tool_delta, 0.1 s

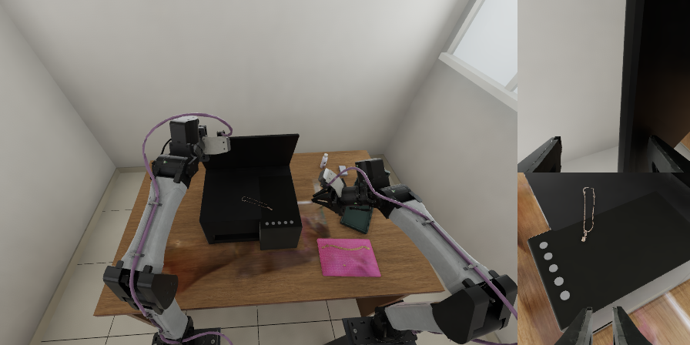R 182 602 424, -76 56 33, 41 1 91, 11. L -192 458 568, -6 37 93, 3 93 -37, 49. Camera 898, -1 74 67, 100 1 0

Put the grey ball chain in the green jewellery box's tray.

R506499503503503498499 L497507517497501501499
